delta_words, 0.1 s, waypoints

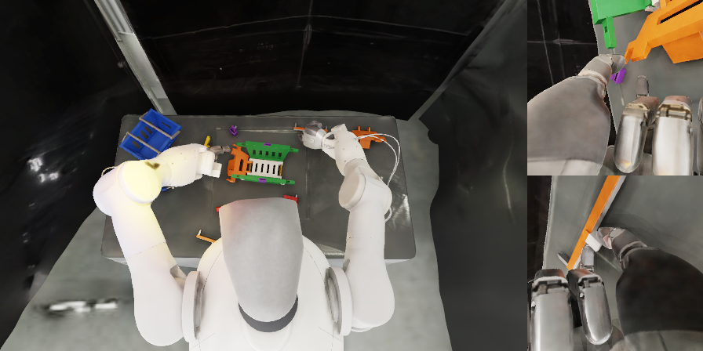R 194 1198 596, 6 71 71, 95 18 -26, 15, tips -45 -82 196, -43 -104 195, -25 -77 96, -5 -80 91, 13 -87 82. L -153 1126 481, 74 60 31, -64 76 8, 26, tips -45 77 195, -44 112 195, -25 77 98, -4 79 93, 14 85 83. Camera 1210, 0 95 32, 100 0 0

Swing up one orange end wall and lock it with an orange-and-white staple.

R right 0 tipnear 1 close 15t502497499i501502499 L right 0 tipaway 0 open 2t500501500i500499500
